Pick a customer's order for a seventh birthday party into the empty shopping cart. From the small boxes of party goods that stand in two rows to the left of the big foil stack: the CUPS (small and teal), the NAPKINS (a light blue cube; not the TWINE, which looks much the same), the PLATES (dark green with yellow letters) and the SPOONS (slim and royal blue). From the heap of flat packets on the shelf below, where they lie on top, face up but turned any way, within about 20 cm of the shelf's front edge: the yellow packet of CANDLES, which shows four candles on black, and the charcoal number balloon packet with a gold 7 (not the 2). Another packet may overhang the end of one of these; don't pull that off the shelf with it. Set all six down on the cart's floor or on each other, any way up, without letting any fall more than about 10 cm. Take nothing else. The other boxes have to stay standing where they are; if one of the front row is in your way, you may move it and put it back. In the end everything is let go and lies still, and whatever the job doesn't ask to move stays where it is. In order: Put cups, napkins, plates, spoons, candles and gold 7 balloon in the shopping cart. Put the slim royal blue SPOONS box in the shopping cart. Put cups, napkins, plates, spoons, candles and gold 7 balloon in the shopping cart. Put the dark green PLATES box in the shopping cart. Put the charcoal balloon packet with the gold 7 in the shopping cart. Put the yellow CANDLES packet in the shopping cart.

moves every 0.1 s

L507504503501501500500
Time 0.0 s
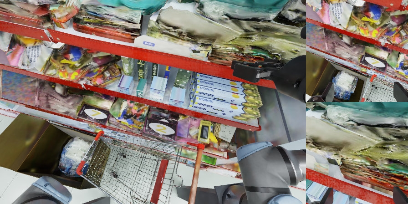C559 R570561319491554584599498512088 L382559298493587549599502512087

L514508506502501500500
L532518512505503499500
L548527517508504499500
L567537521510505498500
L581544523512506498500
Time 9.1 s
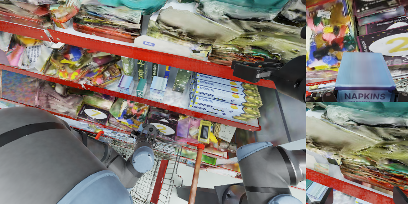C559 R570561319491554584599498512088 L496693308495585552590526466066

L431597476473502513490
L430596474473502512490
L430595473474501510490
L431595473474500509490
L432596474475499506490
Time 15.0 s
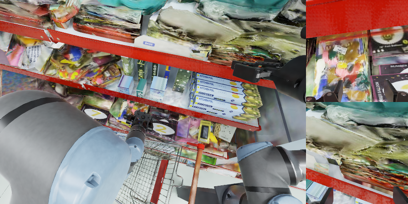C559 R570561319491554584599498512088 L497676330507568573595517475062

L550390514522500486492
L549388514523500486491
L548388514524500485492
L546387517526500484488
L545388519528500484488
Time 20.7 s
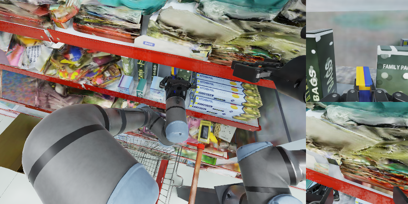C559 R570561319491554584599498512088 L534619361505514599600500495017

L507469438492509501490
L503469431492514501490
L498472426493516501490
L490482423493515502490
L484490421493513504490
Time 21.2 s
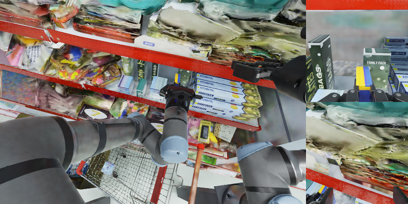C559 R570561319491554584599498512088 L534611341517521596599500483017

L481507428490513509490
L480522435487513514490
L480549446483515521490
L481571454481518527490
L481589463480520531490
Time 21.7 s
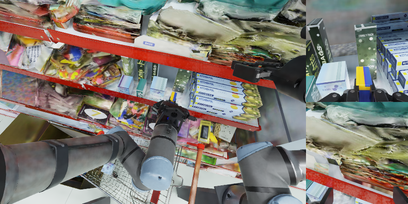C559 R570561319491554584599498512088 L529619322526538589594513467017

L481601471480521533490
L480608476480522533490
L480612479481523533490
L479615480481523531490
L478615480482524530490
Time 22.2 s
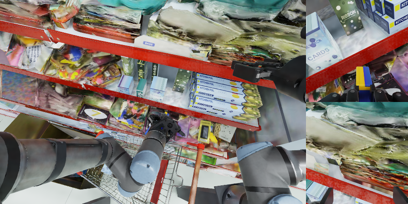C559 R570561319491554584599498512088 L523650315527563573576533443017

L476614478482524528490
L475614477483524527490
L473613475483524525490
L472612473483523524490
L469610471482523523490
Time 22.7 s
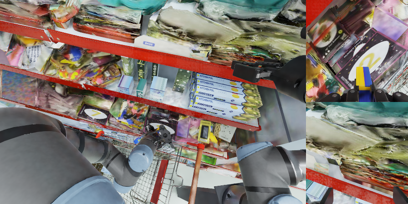C559 R570561319491554584599498512088 L516684308522581554548539422017

L468609469482523523490
L466608468483523521490
L465607466483522521490
L463607467484521520490
L462607468485521519490
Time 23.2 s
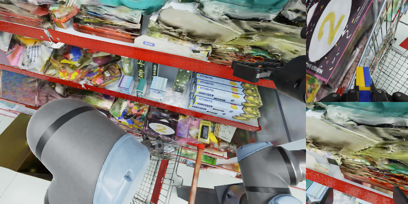C559 R570561319491554584599498512088 L506716299513593535520532407017

L461606470486520518490
L459606471487520517490
L458606472488519517490
L456606472489518517490
L454605471490518517490
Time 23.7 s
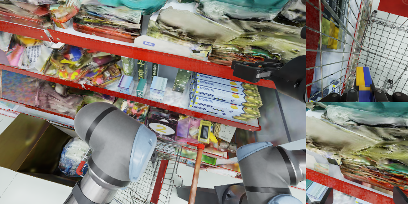C559 R570561319491554584599498512088 L495747291501598521496521402017

L453604471490518517490
L451602470491518516490
L450601469491517516490
L450601468491516516490
L450601468491515516490
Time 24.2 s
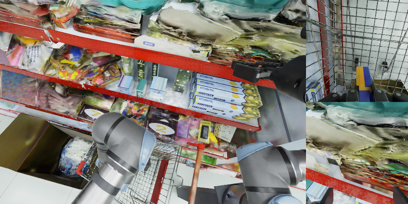C559 R570561319491554584599498512088 L481777283488598513476510403017

L457595471492512513490
L464590475493510511490
L474579481495506508490
L483571487497504505490
L490557492498502503490
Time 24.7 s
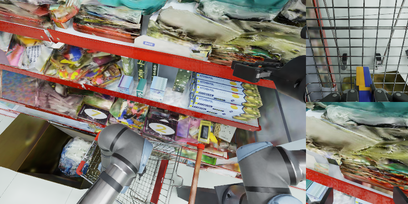C559 R570561319491554584599498512088 L471803277478597509466501406017

L494546495
L496532496499501501521
L497520497499500500521
L497512497499500500521
L498507498499500500521
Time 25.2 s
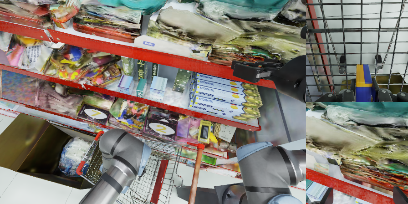C559 R570561319491554584599498512088 L471812276478597509466500406032

L498504498499500500511
L498503498
L498502498
L499501498
hold
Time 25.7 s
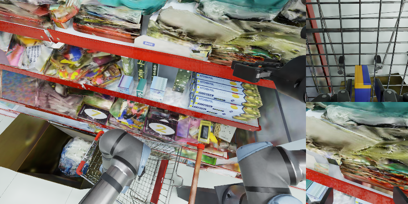C559 R570561319491554584599498512088 L470813275478597508466500406038

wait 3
L502492500
L504484499
L509466501502498498500
L514449504504496497500
L520431511508490491500
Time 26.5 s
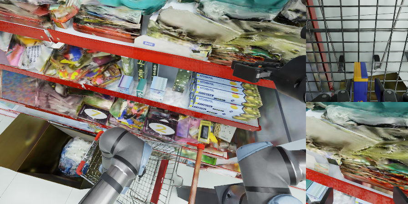C559 R570561319491554584599498512088 L471806275478597508467501406038

L524417518512484486500
L526408527516478481500
L527403534519473478500
L526400540520470476500
L525398542520469475500
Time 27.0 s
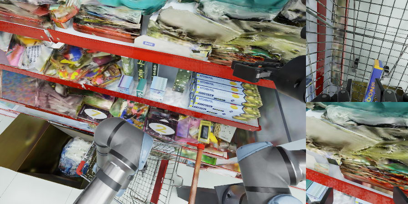C559 R570561319491554584599498512088 L479780283493598521491520402038

L523397544520468475500
L521396544519469475500
L519395545519469475500
L518395545519470475500
L516395545518472475500
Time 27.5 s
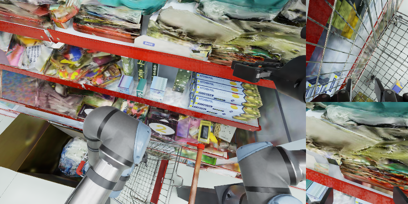C559 R570561319491554584599498512088 L485749295508591540529536411038

L515395545518473475500
L513395544518474475505
L512394544518475475505
L510394543518476475507
L509393542518477474506
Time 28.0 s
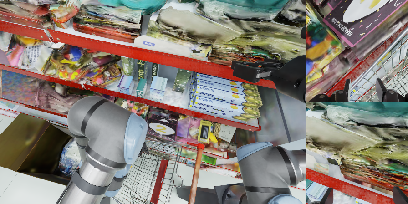C559 R570561319491554584599498512088 L489719308516579559561539431042

L507392541518478474500
L505391539518479474500
L503390537518480473510
L501390536518481473510
L499389534518483472510
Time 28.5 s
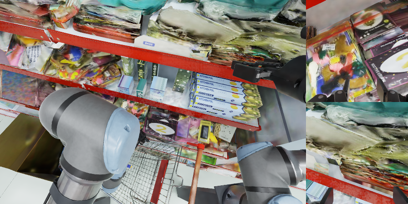C559 R570561319491554584599498512088 L491687320521561576583530453049

L497389533518484472510
L496390533519485471500
L494391533520486471500
L495403535519489473500
L496415538517491475500
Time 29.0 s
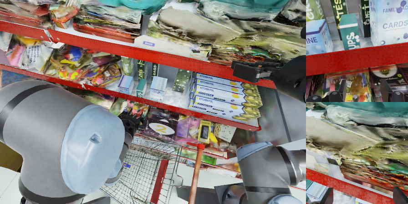C559 R570561319491554584599498512088 L490655330523539589595511471054

L499438538514494481500
L502458536510496487500
L502475527506498492500
L502486518504499495500
L501492510502499497500
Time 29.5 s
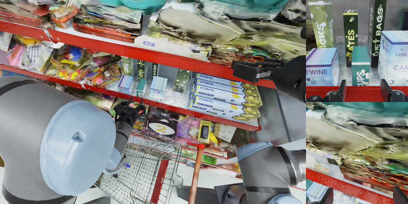C559 R570561319491554584599498512088 L490643339524527593597501475054

L500495506
L500497503
L500498502
L500498501
hold
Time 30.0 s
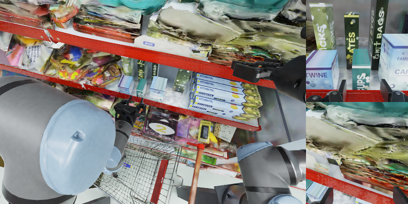C559 R570561319491554584599498512088 L490642340524526594597500476054

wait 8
L500502506
L501504512
L504507524
L506511534
L508513541
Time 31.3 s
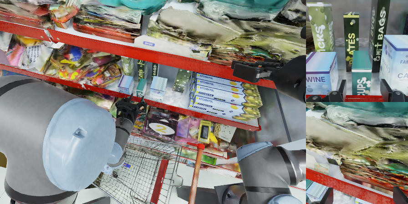C559 R570561319491554584599498512088 L491643345524526594597500476054

L510514546
L509513542
L508512537
L505509527500500501460
L503506518500500501460
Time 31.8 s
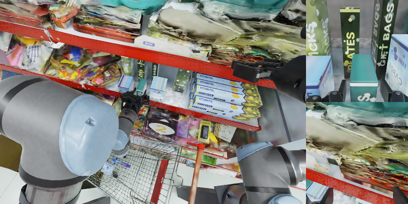C559 R570561319491554584599498512088 L494646356524526594597500475054

L501504511500500501460
L500503506500500500460
L499496502500500500461
L499490500500500500470
L499477499500500500470
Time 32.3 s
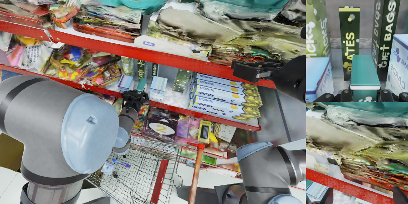C559 R570561319491554584599498512088 L495646358524526594597500475030

L498465497500500500470
L498462497
L498464497
L499474498
L499483499
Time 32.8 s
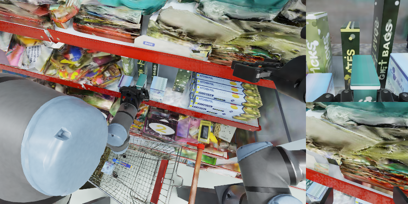C559 R570561319491554584599498512088 L494637357524526594597500475030

L499490499
L499494500
L499496500
L499498500
hold
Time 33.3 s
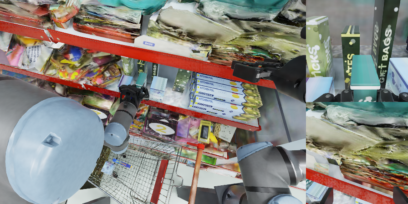C559 R570561319491554584599498512088 L494635357524526594597500475030

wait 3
L499500492
L497500484
L492498464
L488496447
L485495434499500500490
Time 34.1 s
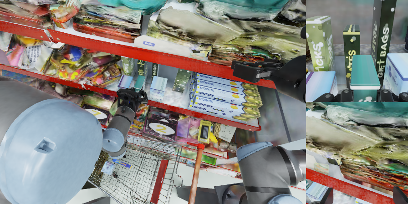C559 R570561319491554584599498512088 L492634350524526594597500475030

L482494426498500501490
L482503429493500503490
L482513435490501504490
L483537445483501508490
L484558453477501510490
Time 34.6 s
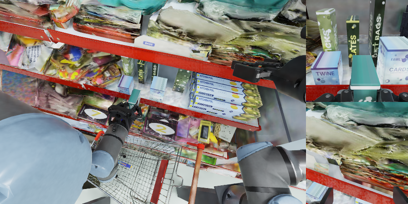C559 R570561319491554584599498512088 L487637330523534591597502475030

L485580461473501512490
L486594466470502513490
L485604470469502514490
L484610472468502514490
L482612472469502514490
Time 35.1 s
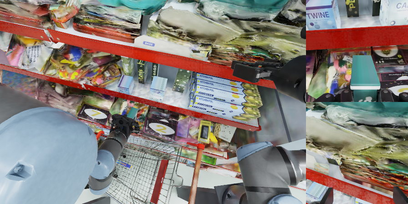C559 R570561319491554584599498512088 L482664320518562576596507472030

L482613471470502513490
L480612469471501512490
L479611468471501512490
L478610465471501511490
L477609464472501511490
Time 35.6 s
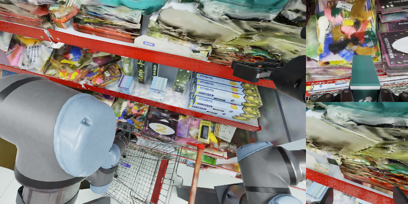C559 R570561319491554584599498512088 L477697312509584554594510468030

L475608461473501510490
L474607460473501510490
L473606457474501509490
L472605456474501509490
L471603453474500508490
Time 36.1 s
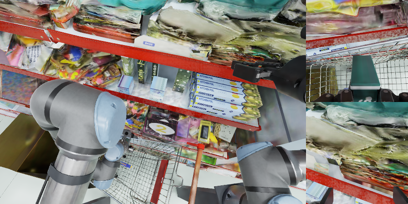C559 R570561319491554584599498512088 L469729300501596529593510464030

L470602451475500507490
L469600447475499506490
L468598445475499506490
L467596442475498505490
L467595440475498505490
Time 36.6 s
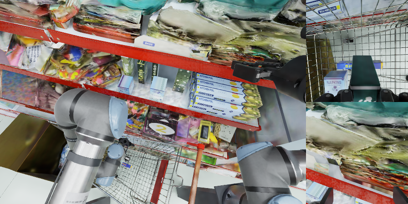C559 R570561319491554584599498512088 L460759285494600503593507463030

L468595440476497504490
L469595440476497503490
L474595449480497502490
L479595458483497501490
L486588472488498500490
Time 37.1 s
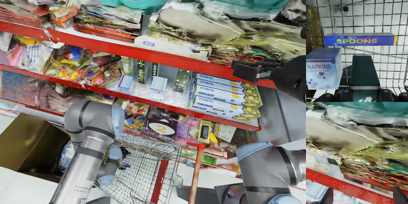C559 R570561319491554584599498512088 L451787270491598481594502465030

L492581482493499500490
L496565489496499500490
L498551493
L499534495499500500520
L499521497499500500520
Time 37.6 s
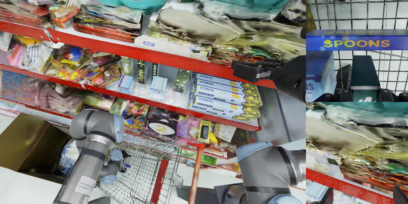C559 R570561319491554584599498512088 L450805267491597476594500466030

L499512497499500500520
L499506498499500500520
L499503498499500500514
L500502498
L500501498
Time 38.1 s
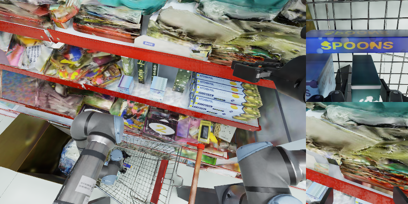C559 R570561319491554584599498512088 L450808267492597476594500466050

hold
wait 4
L501492502
L502483504
L504464512503500499500
L507446521506500498500
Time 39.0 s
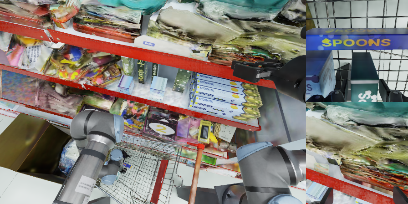C559 R570561319491554584599498512088 L450804267492597476594499466050

L512429533512500496500
L516416543517500494500
L519408550522500493500
L521404555525500492500
L522401558526500492500
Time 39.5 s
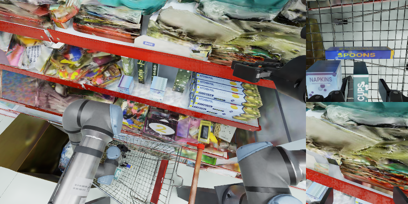C559 R570561319491554584599498512088 L454780279497600493594500466050

L522399559526500492500
L522398559526501492500
L522397558525501492500
L522396556525501492500
L522396555525500493500
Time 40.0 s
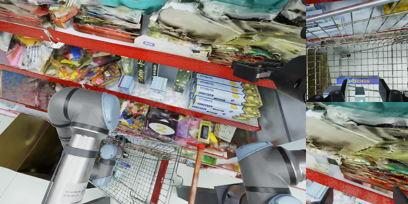C559 R570561319491554584599498512088 L461750296506598519594501465050

L522395554525500493500
L522394553524499493500
L522393551524499493507
L522393550524499493507
L521392548525499492507
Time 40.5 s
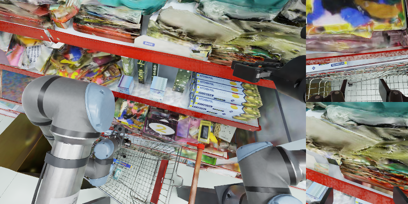C559 R570561319491554584599498512088 L468719312512590543594503466054

L521391547525499492507
L521390546525498492500
L521390544526498492500
L521389543526498491500
L521389542526498491500
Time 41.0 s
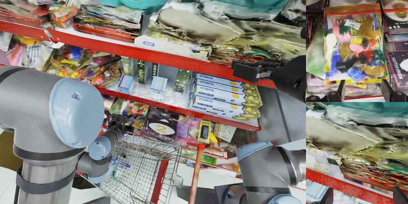C559 R570561319491554584599498512088 L474687326518574564595504469057

L521388540527498491500
L521387539527498491500
L520386539528498490500
L520386538529498490500
L520387540531498489500
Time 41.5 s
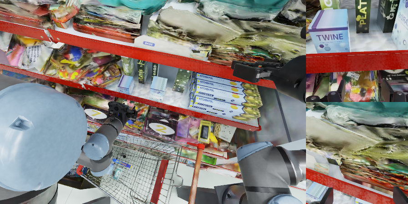C559 R570561319491554584599498512088 L480654338523551583596503472057

L520388541532498489500
L520401545530499489500
L520414548527499490500
L519440551520499492500
L518462554514500495500
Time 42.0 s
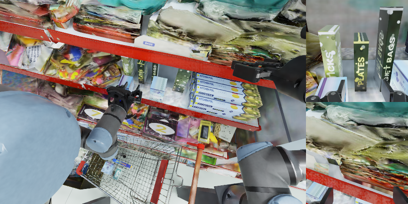C559 R570561319491554584599498512088 L486627352526523594596501473057

L515482550508500497500
L513494545505500498500
L509499532
L505501521
L502501512
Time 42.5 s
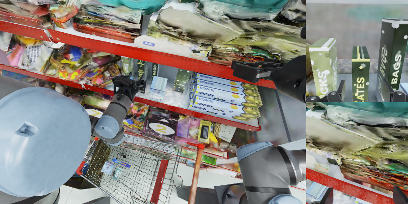C559 R570561319491554584599498512088 L490624363526517595596500473057

L501500507
L500500503
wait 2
L499500498
L499500498
L499500498
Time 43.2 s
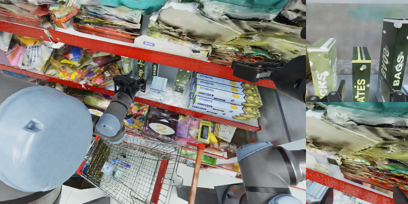C559 R570561319491554584599498512088 L490625365526517595596500473057

hold
L500498499
L500498500
L500498500
hold
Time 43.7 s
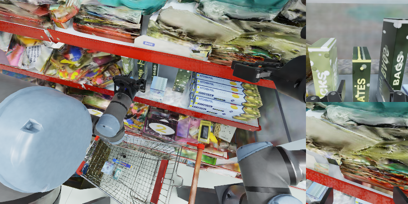C559 R570561319491554584599498512088 L490624364526517595596500473057

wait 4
L502501507
L504502513
L507505525
L510508535
L511510543
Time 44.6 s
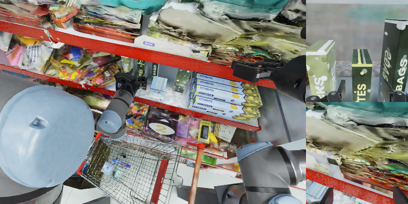C559 R570561319491554584599498512088 L492624369526517595596500473057

L513511548
L512510544
L510509539
L507508527499499501460
L505506518499499501460
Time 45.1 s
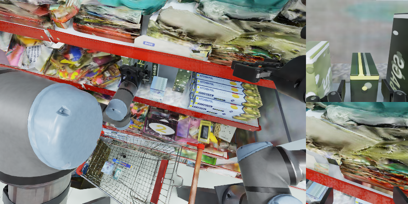C559 R570561319491554584599498512088 L495626381526517595596500474057

L503505510499499501460
L502504505
L501499499499500500460
L500495494499500500467
L499490491499500500467
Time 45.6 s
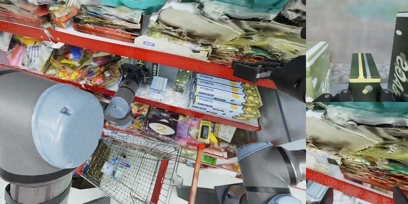C559 R570561319491554584599498512088 L495626383525518595597500474033

L498486488500500500467
L498486490
L499490493
L499493495
L500496497
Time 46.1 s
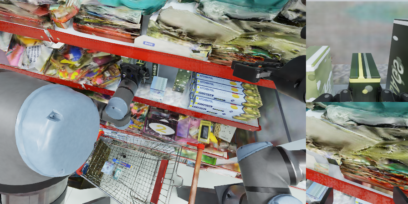C559 R570561319491554584599498512088 L494624381525518595597500474033

L500497498
L500497499
L500498499
hold
hold
